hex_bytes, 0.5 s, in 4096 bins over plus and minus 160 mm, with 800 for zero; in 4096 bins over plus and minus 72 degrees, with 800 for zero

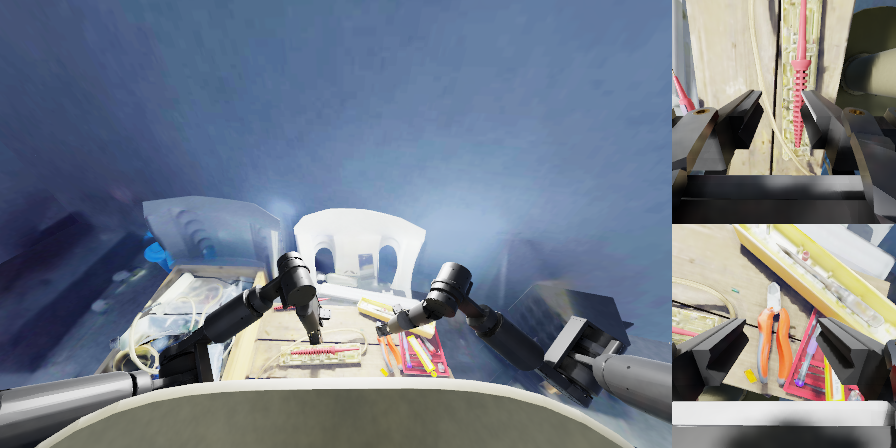R 188 722 331, -7 95 29, 96 -1 26, 63. L -55 703 314, 14 99 1, 3 1 -100, 36. Base. Camera 818, 0 63 78, 100 0 0

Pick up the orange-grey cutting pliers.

7207178F57E386A85B2D072449F5DE7FD8A6812828800800800
